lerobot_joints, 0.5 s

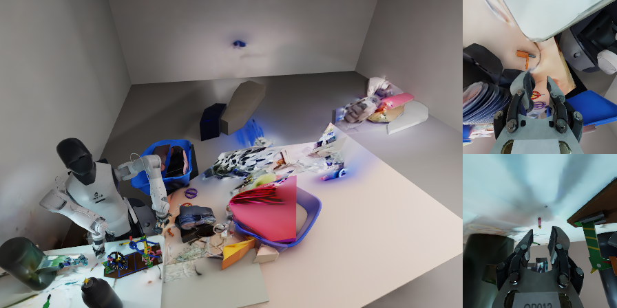R joints -138 101 121 -113 -2 -20 43, 354 -125 108, 26 -33 -91, 85 53 5, 31. L joints -40 -54 81 -99 -22 -28 -39, 365 340 132, -12 -7 -99, -74 -66 13, 28. Camera 1532 217 1658, -66 42 -62, 53 85 0
{"right_j1.pos": -138.0, "right_j2.pos": 100.6, "right_j3.pos": 120.5, "right_j4.pos": -113.0, "right_j5.pos": -2.4, "right_j6.pos": -20.4, "right_j7.pos": 43.1, "right_grip.pos": 25, "left_j1.pos": -40.5, "left_j2.pos": -54.2, "left_j3.pos": 80.7, "left_j4.pos": -98.8, "left_j5.pos": -22.5, "left_j6.pos": -28.1, "left_j7.pos": -39.2, "left_grip.pos": 23}

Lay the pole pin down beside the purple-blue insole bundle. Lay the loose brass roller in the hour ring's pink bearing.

{"right_j1.pos": -140.7, "right_j2.pos": 99.3, "right_j3.pos": 121.5, "right_j4.pos": -110.8, "right_j5.pos": -1.5, "right_j6.pos": -23.4, "right_j7.pos": 48.7, "right_grip.pos": 25, "left_j1.pos": -38.7, "left_j2.pos": -51.9, "left_j3.pos": 81.4, "left_j4.pos": -100.8, "left_j5.pos": 3.0, "left_j6.pos": -27.6, "left_j7.pos": -25.7, "left_grip.pos": 23}
